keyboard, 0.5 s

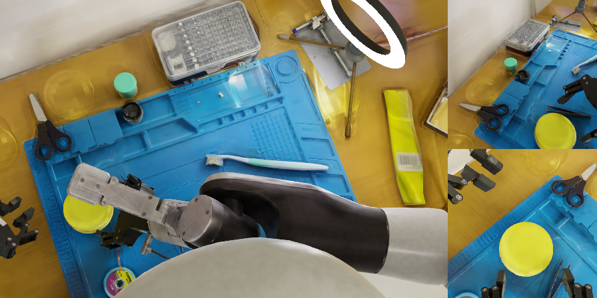R -159 1050 174, -61 76 23, 34 0 94, 69. L -287 1006 166, 48 64 59, 78 -1 -63, 17. Camera 1107, 0 97 25, 100 0 0

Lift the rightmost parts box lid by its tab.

R> d5 r5 w73 k5 e20 l8
